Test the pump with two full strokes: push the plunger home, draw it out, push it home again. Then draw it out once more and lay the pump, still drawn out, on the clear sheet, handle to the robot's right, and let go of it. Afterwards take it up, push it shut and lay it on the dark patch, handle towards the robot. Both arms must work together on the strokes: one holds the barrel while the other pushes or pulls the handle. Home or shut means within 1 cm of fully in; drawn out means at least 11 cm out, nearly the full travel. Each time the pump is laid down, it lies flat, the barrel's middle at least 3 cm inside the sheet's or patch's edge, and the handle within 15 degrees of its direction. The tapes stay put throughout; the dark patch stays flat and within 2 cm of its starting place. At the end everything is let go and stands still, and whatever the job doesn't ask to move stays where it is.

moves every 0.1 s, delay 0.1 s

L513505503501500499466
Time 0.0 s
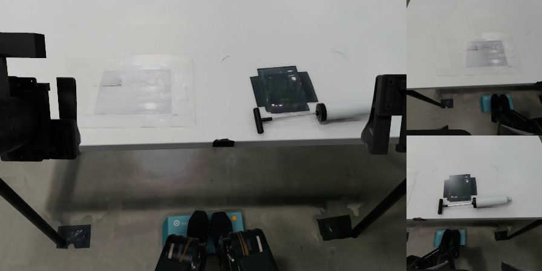C556 R571607323497569573600501503073 L448606321498568573600502500074

L526511506503499499466
L537517509503499498479
L539525509502497498500
L534527511502494498505
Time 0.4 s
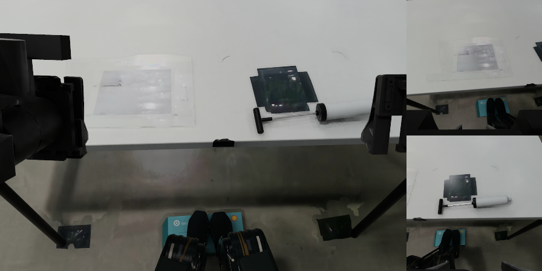C556 R571607323497569573600501503073 L458607323503564576600501496038

L532528512502492499500
L532527512502492499500
L533528514502492499500
L533532515501492499500
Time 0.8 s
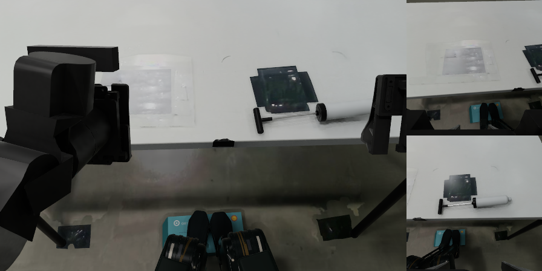C556 R571607323497569573600501503073 L470611325504560580600499496040

L534538516500492499500
L534541515500493500500
L534540515500493500500
L534537514501493500500
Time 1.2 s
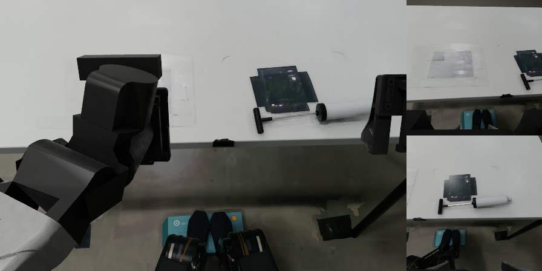C556 R571607323497569573600501503073 L483616328504557582600496498040

L534536514501493500500
L535537513501493500500
L535539513501493500500
L535540513501493501500
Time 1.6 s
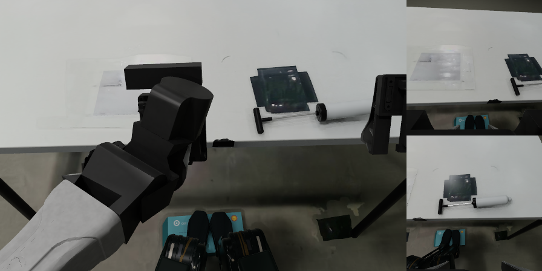C556 R571607323497569573600501503073 L496621332504553585600494499040

L535538512501493501500
L535535512502494500500
L536531513503494499500
L537526515504494498500
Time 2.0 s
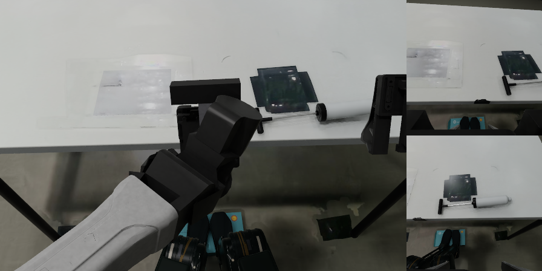C556 R571607323497568573600501503073 L508630335502552585600494501040

L539523516505494498500
L539523516505494498500
L539525514505495499500
L536530516504495499500
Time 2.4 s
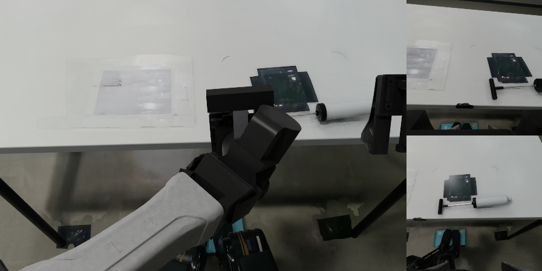C556 R571607323497568573600501503073 L521635339502548588600492503040

L533534518503495500500
L525537521502495500500
L517537520502495500500
L511534517501496501500
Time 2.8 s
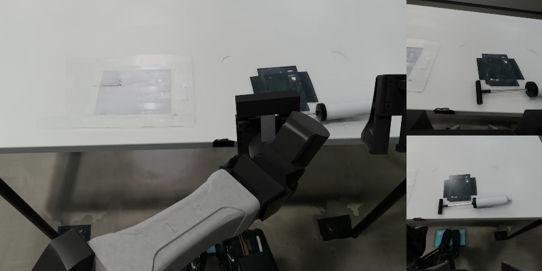C556 R571607323497568573600501503073 L531642344501545590599490504040

L506526512501497501500
L504523512
L501522512
L501525512499497502500
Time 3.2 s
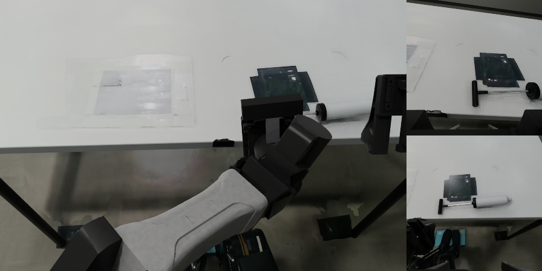C556 R571607323497568573600501503073 L534646347501543590599488504040

L500529510498498503500
L498530509498498504500
L496529509498498504500
L495528510498498503500
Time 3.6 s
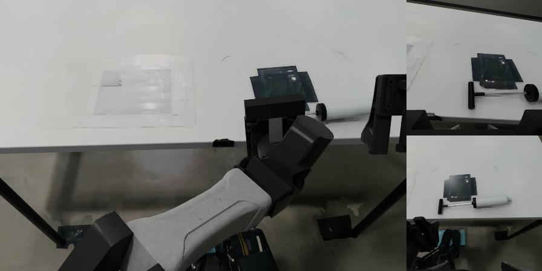C556 R571607323497568573600501503073 L536648349501542591599487504040

L495528511498498503500
L494526510497498504500
L495524508497498504500
L495523505497499504500
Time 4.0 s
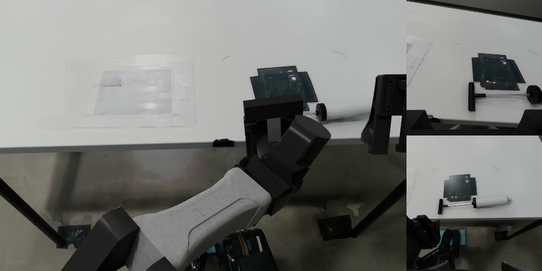C556 R571607323497568573600501503073 L536649351501541591599487505040

L495523503497499504500
L494524502497499504500
L494524502497499504500
L494522502497499504500
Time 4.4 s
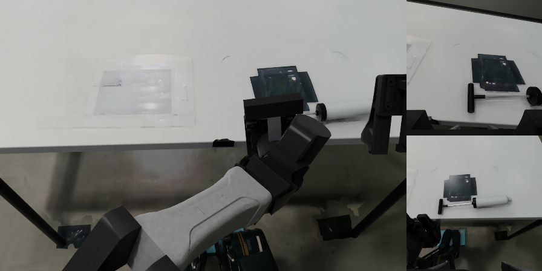C556 R571607323497568573600501503073 L536650352501541591599486505040

L494518501497499504500
L496509500498500503500
L498503499
L499500498
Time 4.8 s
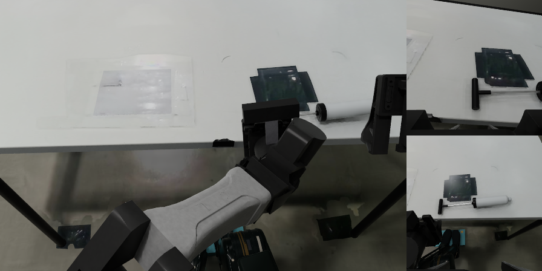C556 R571607323497568573600501503073 L535655352499543590599489507040

L499500498
L499500498
L499500498
hold
L499500498
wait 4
L500501509500499500500
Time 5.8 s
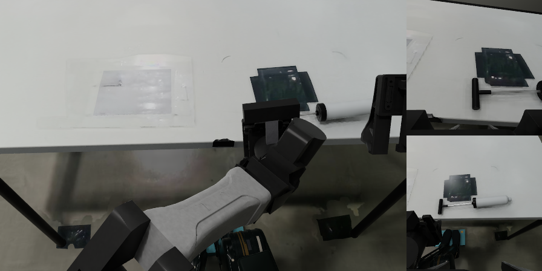C556 R571607323497568573600501503073 L535655352499544590599490506040

L501500520
L502500519
L502503524500498499500
L501508521
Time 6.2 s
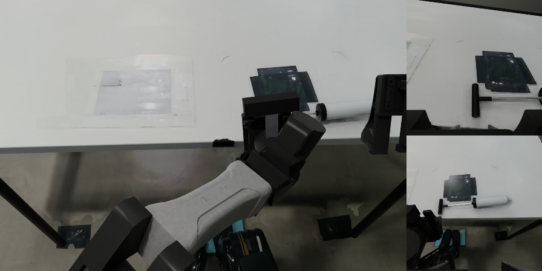C556 R571607323497568573600501503073 L534654356497543590599490508040

L504510521
L503509515
L504509512
L505507512
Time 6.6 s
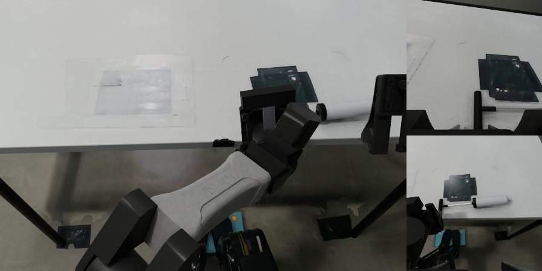C556 R571607323497568573600501503073 L533656361495543590599491510040

L506506513
L505507513
L504508513
L505508513
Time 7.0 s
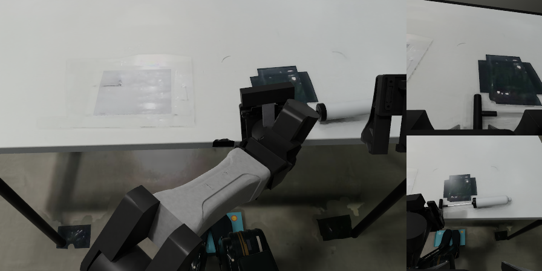C556 R571607323497568573600501503073 L533657364495543590599491510040

L505507511
L506506508
L505505506
L506504505
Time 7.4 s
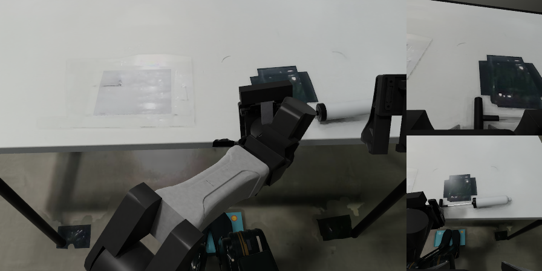C556 R571607323497568573600501503073 L533658365495544590599491510040

L506503505
L505503505
L505503505
L504504504
L502504502
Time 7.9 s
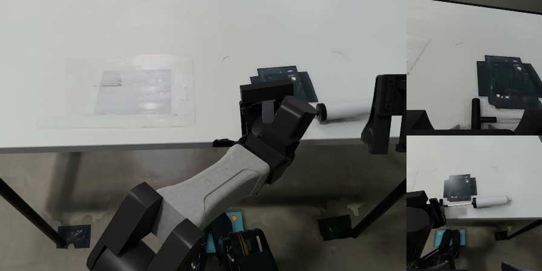C556 R571607323497568573600501503073 L534658366496544590599490509040

L501501501
hold
hold
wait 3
R489502506503500505500 L500499500501500500466
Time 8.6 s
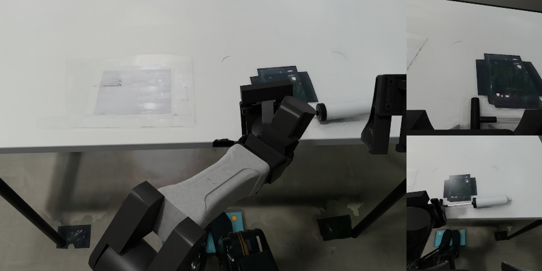C556 R571607323497568573600501503073 L535659367497544590599490508040

R478504513506500510500 L500499500501500500466
R470507518509501515500 L500499500501500500480
R463513519508500517500 L500499500501500500494
R460514520508500519500 L500491500501500497494
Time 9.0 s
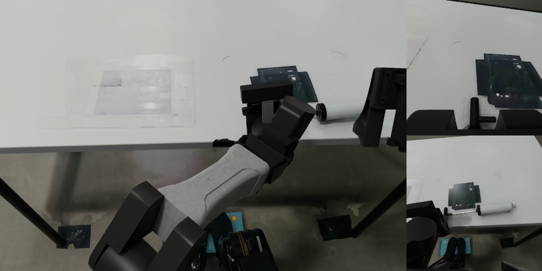C556 R567607327494563578600508502073 L535659367497544590599490508012

R460511522509500520500 L500484500501500494494
R460509522510501520500 L488479496498497490490
R460507521511501520500 L476473492495495487490
R459506521512500520500 L464469487492492484490
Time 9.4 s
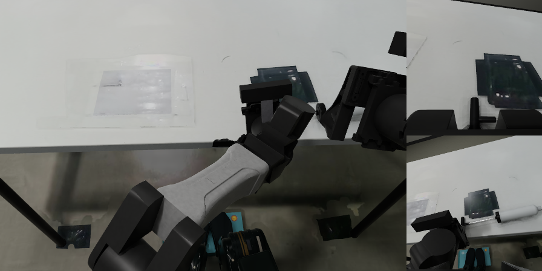C556 R557611333485554583597525502073 L534659366498546589599488508012

R460506521512500520500 L457465484491490483490
R461505521511500521500 L459463483491489481490
R461505522511501521500 L464464481491489479490
R461507523511501520500 L467469479491489479490
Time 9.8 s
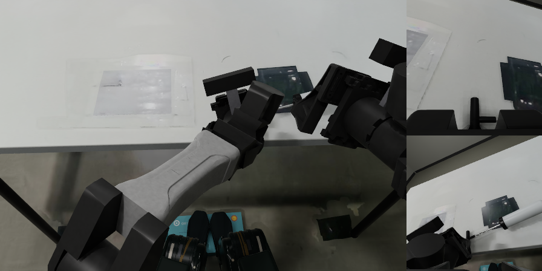C556 R546612338477540589591541505073 L520655364495555583596479520012

R461512523510501520500 L466474477490490480490
R462518524508501519500 L465477476490490480490
R465520524508502519500 L464479476489490480490
R466518524508503519500 L464478476490490481490
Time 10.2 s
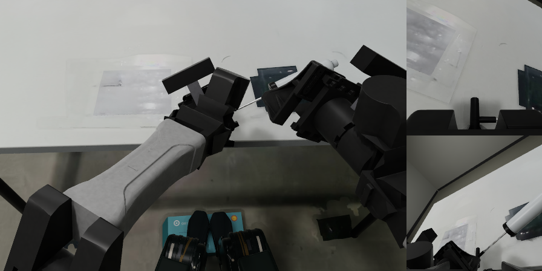C556 R533612344469524592581557513073 L508651360495564576589468532012

R466516523509503519500 L465478477491490481490
R467514523509503519500 L466479476491490481490
R468515522509503519500 L467480476491491481490
R469516521509504519500 L467481476491491481490
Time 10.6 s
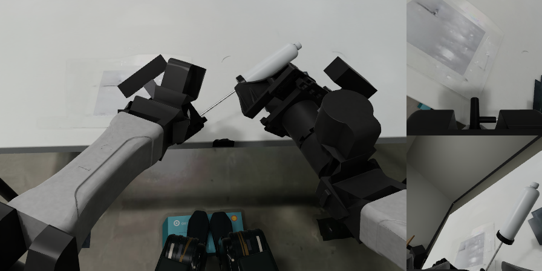C556 R522614351466509594570568519073 L494648356497573569580461545012

R469517520509503519500 L467483475491491482490
R469517519508503519500 L467484475491491482490
R470515518509503519500 L468484475491492483490
R470511519509504519500 L469485475491492483490
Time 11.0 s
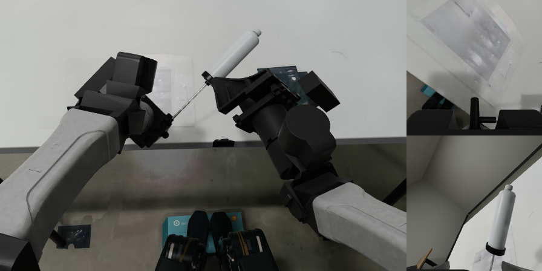C556 R511619358467494594558577525073 L481647352501579561569456557012

R469503520511503520500 L470485474492492483490
R469497520513503521500 L470486473492493484490
R471497519513503521500 L471487473492493484490
R482500512509503516500 L484486479495495487490
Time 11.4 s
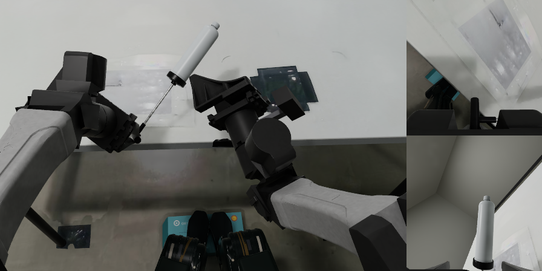C556 R501621364470480593545583532073 L467646347506584553557453567012

R484503510506503514500 L487487480496496488490
R486504510506503513500 L491487481496497489490
R483506512506502513500 L490487481496497490490
R486514508502501509500 L491486484498497492490
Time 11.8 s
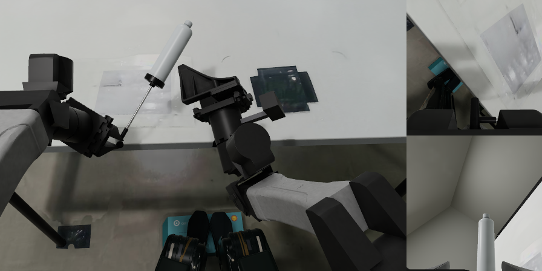C556 R495619368476466591534585540073 L460646344511587548550453573012

R487518506500501507500 L496485488500498494490
R489516505500501507500 L504485491501500496490
R488515506501501507500 L507485492502500497490
R488519505500501505500 L506484493503500497490
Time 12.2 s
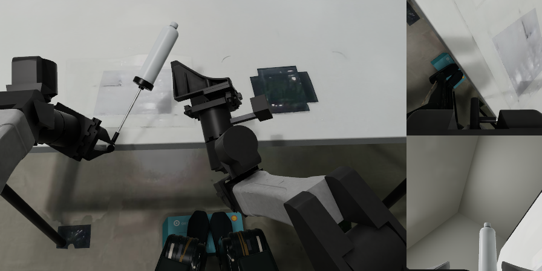C556 R491618370479461589527586544073 L457646342513588545546454576012

R489521505499501504500 L506484494503500497490
R489521505499501504500 L506484494503500498490
R489520506499501504500 L505486494503500498490
R491520504498501503500 L504492495
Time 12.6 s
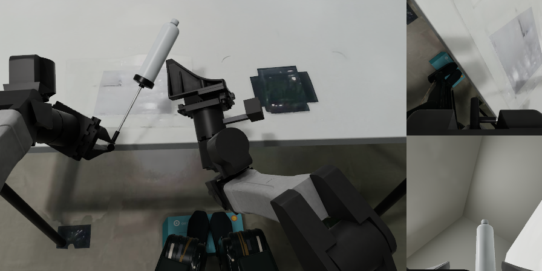C556 R489619372481457588523585547073 L457644342515587547546452575012

R493521503497500502500 L503499497
R495521501497500501500 L502504499
R495520501497500501500 L500505500
R496521502497500500500 L500504501
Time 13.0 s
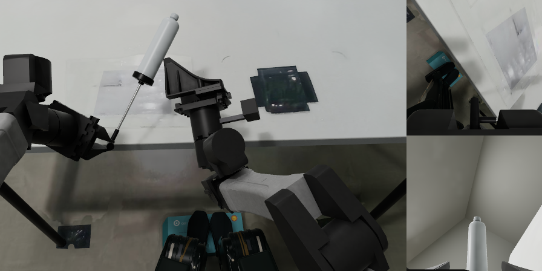C556 R488618372482455588521585548073 L458642340516586548545450574012

R496522502496501500500 L500503501
R496521501496500499500 L500503501
R496514500 L499503501
R498506500 L499503501
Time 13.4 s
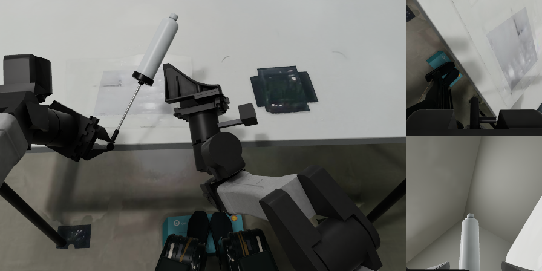C556 R487623372483457589521586546073 L458642340516586548545450574012

R500502500 L500503501
R501502501 L500503501
R501502501 L500503501
R500502501 L500503501
R501502501 L500503501
L499503501
R500502501 L499503501
R500502501 L500502501
L500503501
R500502501 L500502501
hold
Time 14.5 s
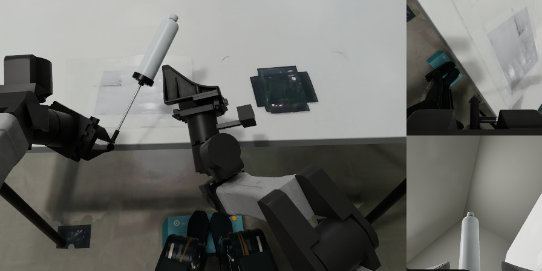C556 R487623372483457589521586546073 L458642340516586548544451575012

R500502501
R500502500
hold
R497499502
R494497503
R490494504500501500500
R488491504
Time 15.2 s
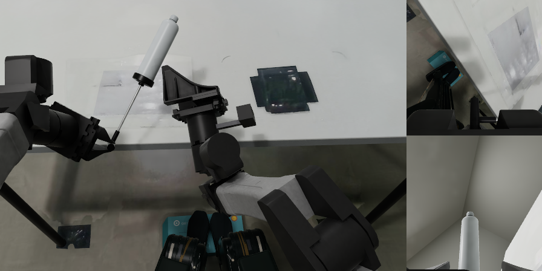C556 R486624373482458589521587545073 L458642340516587548544451575012

R486491505
R484495505
R484499507
R485501507
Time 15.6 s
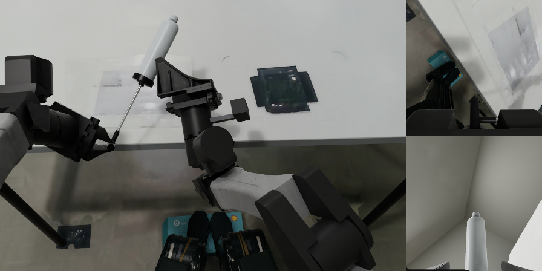C556 R483620374483457588520586546073 L458642340516587548544451575012

R486501507
R487500506
R488500505
R488500505
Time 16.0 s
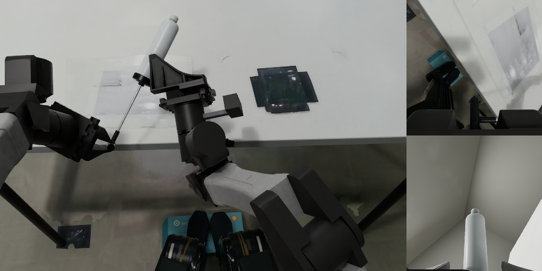C556 R480620377483457589520587546073 L458642340516587548544451575012

R488500505
R488501505
R491501503
R493501502
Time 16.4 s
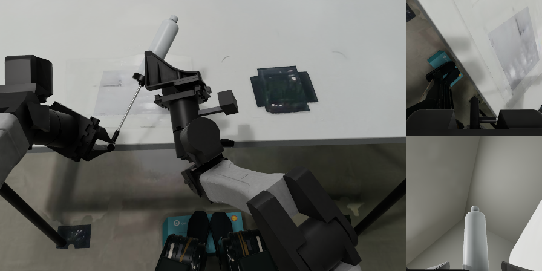C556 R478620378483457589520587546073 L458642340516587548544451575012

R495501500
R495500500
R496499500
R495499500
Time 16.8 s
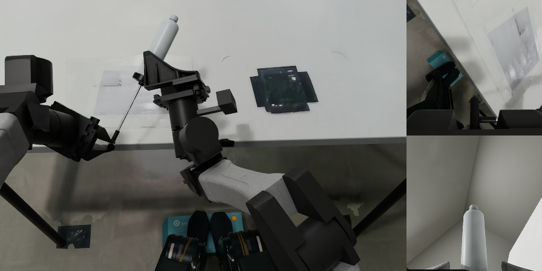C556 R478620379483458589520587545073 L458642341516586548544451575012

R496499499
R497500499
hold
hold
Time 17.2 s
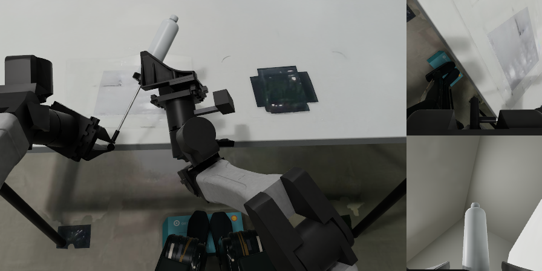C556 R476620378483458589521587545073 L458642341516586548544451575012

hold
hold
hold
R501499501500500500460
R501499500500500500460
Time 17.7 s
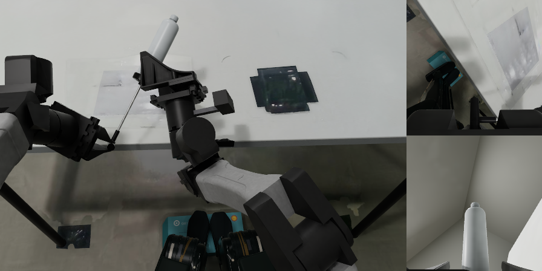C556 R476620378483458589521587545066 L458642341516586548544451575012

R501499500500500500463
R501499500500500500485
R501500500500500500488
R501500500500500500488
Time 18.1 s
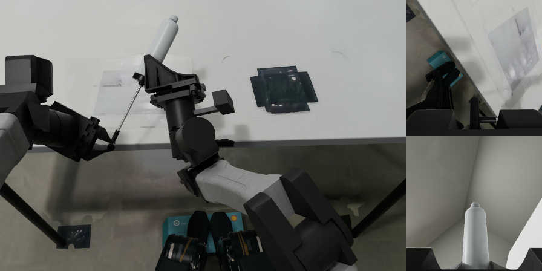C556 R476620378483458589521587545035 L458642341516586548544451575012

R501499500500500500488
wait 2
L506493510
L512486520
L516479529
L519475533
R499498498 L519474531
R498498498 L519474530
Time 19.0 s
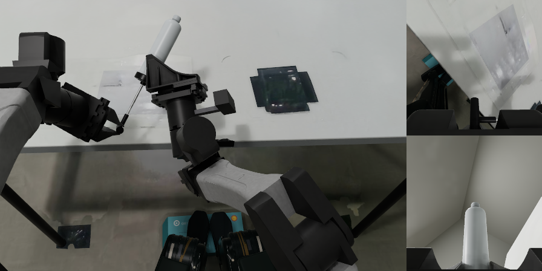C556 R477621379484458590523587544035 L463638349517586547546450574012

R498498498 L518475530499497501490
R498498498 L518475529499497501490
R498498498 L511483518499497501490
R498498498 L504491506499496501490
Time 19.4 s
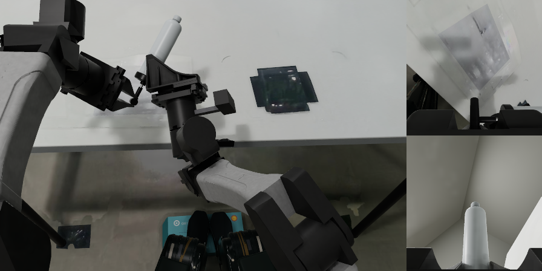C556 R477621379485458590523587544035 L470631360518586548547450573012

R496498497 L493502490499496500490
R495499496 L486509480499496500490
R496498496 L481515470499497500490
R497494495 L480516465
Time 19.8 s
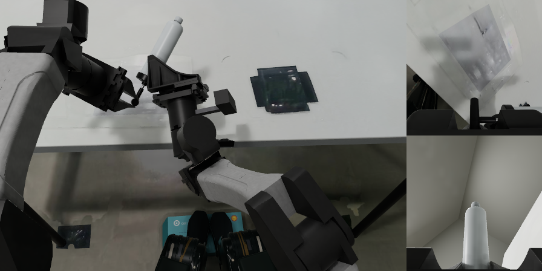C556 R477622380484460590524587543034 L468633358516586548545451574012

R499493496502499502490 L481515464
R502493498502500502490 L481517464
R504493499502501503490 L481518463
R505493500502502503490 L481519463
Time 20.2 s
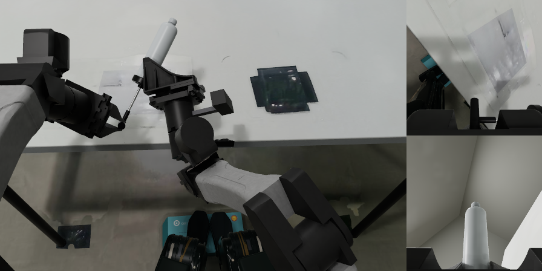C556 R475623379482460590524587543034 L462639349515586548543450576012

R505493500502502503490 L481519463
R505493500502501503490 L481519463
R505493500502501503490 L487512473
R504493500502501503490 L493505482
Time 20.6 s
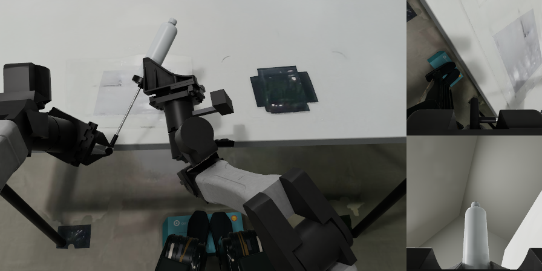C556 R475622379482460590524587544034 L456645339515586548543450576012

R504494500 L504494500
R504495501 L510487510
R503496501 L516481519
L519478527
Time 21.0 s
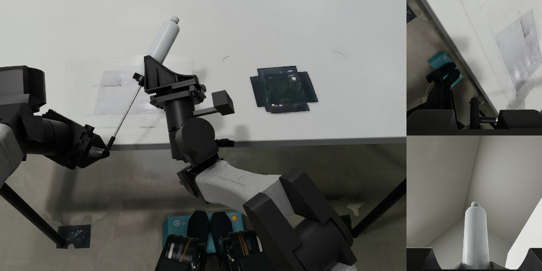C556 R477620378484457589522586545034 L456644340516586549544450574012

R499503502 L521479528
R496505502498499498490 L521480527497497500490
R495505501498498498490 L520480527497497500490
R495505501498498498490 L519481527497496500490
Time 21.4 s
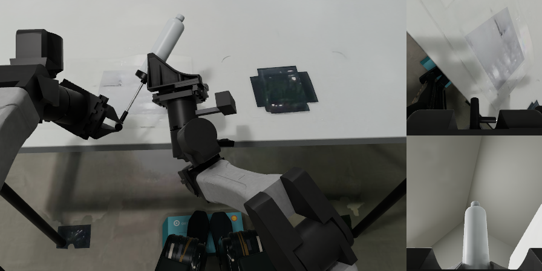C556 R478619378486456589521586546034 L463636350517585549547449572012

R495505501498499497490 L519481527497496500490
R495505501498499497490 L518482527497496500490
R495505501498499497490 L511489517497496500490
R495504500498499497490 L504496506497496501490
